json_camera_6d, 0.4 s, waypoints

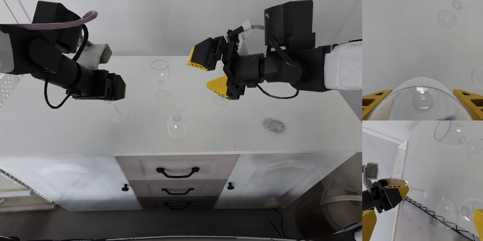R 49 -108 461, -81 -6 58, 53 37 77, 93. L -187 -72 514, 23 12 97, 97 4 -23, 56. Camera 505, 1 -63 -77
{"right": {"position": [0.049, -0.108, 0.461], "rotation": [0.262, -0.927, 0.268, 0.526, 0.370, 0.766], "gripper": 0.093}, "left": {"position": [-0.187, -0.072, 0.514], "rotation": [0.067, -0.991, 0.112, 0.972, 0.039, -0.233], "gripper": 0.056}}

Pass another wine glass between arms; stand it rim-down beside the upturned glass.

{"right": {"position": [0.067, -0.130, 0.443], "rotation": [0.466, -0.749, 0.471, 0.200, 0.608, 0.768], "gripper": 0.094}, "left": {"position": [-0.135, -0.127, 0.458], "rotation": [-0.315, -0.914, 0.256, 0.708, -0.406, -0.577], "gripper": 0.050}}
